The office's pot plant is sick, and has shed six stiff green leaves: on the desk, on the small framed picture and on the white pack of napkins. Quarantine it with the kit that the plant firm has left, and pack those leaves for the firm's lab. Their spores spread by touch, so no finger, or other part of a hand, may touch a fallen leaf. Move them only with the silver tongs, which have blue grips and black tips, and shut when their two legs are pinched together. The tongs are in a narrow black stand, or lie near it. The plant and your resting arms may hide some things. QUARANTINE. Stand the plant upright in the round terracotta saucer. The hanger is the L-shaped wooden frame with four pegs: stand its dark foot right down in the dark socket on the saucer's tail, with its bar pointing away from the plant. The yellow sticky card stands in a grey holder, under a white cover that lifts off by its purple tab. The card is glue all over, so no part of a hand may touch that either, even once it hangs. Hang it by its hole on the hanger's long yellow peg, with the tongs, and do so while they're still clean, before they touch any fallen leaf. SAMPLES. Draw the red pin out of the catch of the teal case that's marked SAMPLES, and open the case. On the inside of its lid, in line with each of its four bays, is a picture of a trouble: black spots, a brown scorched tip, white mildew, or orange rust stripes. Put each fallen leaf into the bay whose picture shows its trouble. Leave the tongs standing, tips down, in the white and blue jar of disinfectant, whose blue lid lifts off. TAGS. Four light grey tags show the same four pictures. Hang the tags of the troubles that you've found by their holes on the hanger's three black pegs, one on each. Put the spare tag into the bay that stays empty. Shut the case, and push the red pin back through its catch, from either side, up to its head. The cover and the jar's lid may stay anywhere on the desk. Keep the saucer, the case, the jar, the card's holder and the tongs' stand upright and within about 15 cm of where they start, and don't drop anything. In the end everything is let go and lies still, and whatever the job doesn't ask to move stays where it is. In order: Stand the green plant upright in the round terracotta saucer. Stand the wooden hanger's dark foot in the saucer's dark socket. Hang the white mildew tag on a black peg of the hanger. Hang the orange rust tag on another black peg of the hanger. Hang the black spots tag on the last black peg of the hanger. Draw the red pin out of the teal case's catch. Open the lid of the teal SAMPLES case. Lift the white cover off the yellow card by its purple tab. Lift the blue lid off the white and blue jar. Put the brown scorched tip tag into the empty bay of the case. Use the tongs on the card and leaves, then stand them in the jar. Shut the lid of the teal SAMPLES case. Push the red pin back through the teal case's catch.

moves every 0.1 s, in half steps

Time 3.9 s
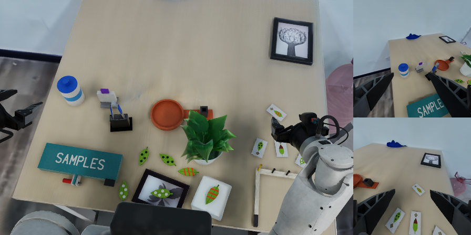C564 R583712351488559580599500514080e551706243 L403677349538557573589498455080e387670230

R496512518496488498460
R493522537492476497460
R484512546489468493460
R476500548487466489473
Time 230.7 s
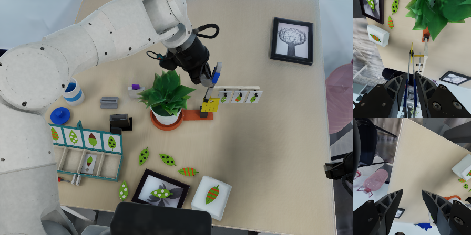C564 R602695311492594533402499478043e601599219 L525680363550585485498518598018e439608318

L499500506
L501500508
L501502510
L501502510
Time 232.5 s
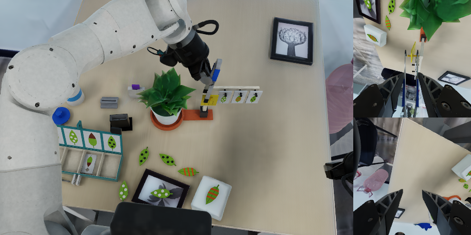C564 R602695311492594533402499478043e601599219 L525681367550585485498518598031e441610319

L500500500500500500490
L500500500500500500489
L500500500500500500493
hold
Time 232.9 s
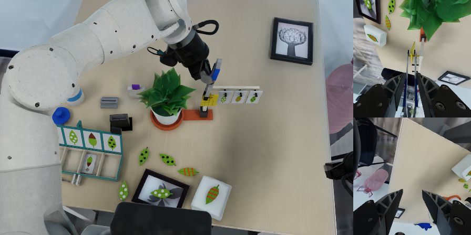C564 R602695311492594533402499478043e601599219 L525681367550585485498518598023e441610319

hold
hold
L500488502
L502476502
L502474504
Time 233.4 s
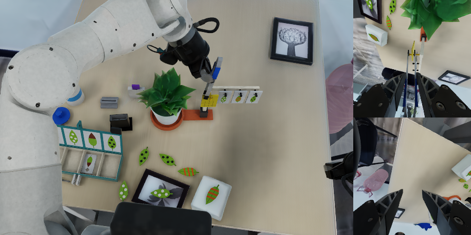C564 R602695311492594533402499478043e601599219 L525679367550585484498519598023e442610319

L502474506
L502470506
L502472506
L502484504
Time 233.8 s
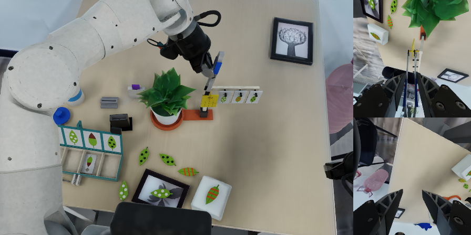C564 R602695311492594533402499478043e601599219 L525674368550585485498519598023e443608318

L502494500
hold
L500496500
L500496500
L500496500
hold
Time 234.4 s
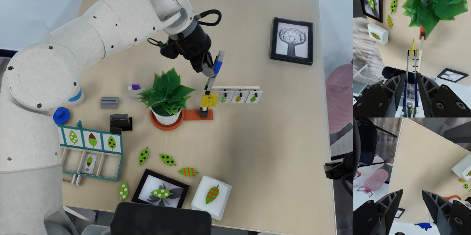C564 R602695311492594533402499478043e601599219 L525674368550585485498518598023e443607318

hold
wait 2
L497496490
L494490478
L494486472
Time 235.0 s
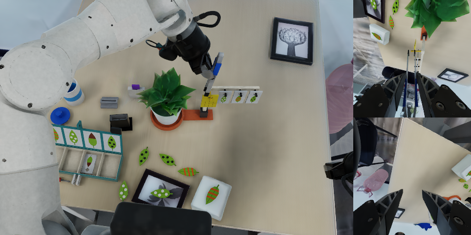C564 R602695311492594533402499478043e601599219 L524673365550585485498518598023e440606317

L496488474500498500500
L496496474
L495504470
L494508470
